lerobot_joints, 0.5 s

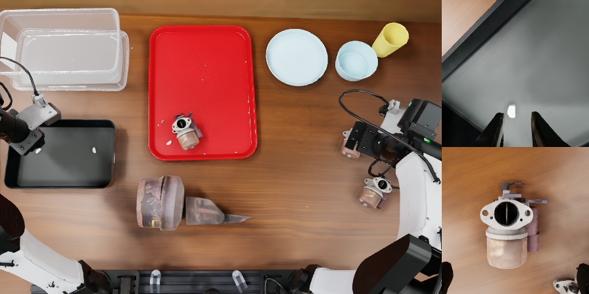R joints -27 99 71 -42 -1 -6, 347 -420 109, 30 -13 -94, -36 -93 1, 92. L joints 28 120 90 -60 0 66, 353 427 55, 0 -1 -100, -64 -77 1, 21. Camera 155 -10 877, 22 -4 -97, 0 -100 5
{"right_j1.pos": -26.8, "right_j2.pos": 99.0, "right_j3.pos": 70.6, "right_j4.pos": -41.7, "right_j5.pos": -1.0, "right_j6.pos": -6.5, "right_grip.pos": 99, "left_j1.pos": 27.6, "left_j2.pos": 120.4, "left_j3.pos": 89.7, "left_j4.pos": -59.5, "left_j5.pos": 0.3, "left_j6.pos": 66.5, "left_grip.pos": 23}

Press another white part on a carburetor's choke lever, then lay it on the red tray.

{"right_j1.pos": -26.7, "right_j2.pos": 100.3, "right_j3.pos": 70.7, "right_j4.pos": -40.8, "right_j5.pos": -2.4, "right_j6.pos": -7.1, "right_grip.pos": 100, "left_j1.pos": 28.6, "left_j2.pos": 120.7, "left_j3.pos": 89.7, "left_j4.pos": -59.5, "left_j5.pos": -0.5, "left_j6.pos": 67.2, "left_grip.pos": 23}
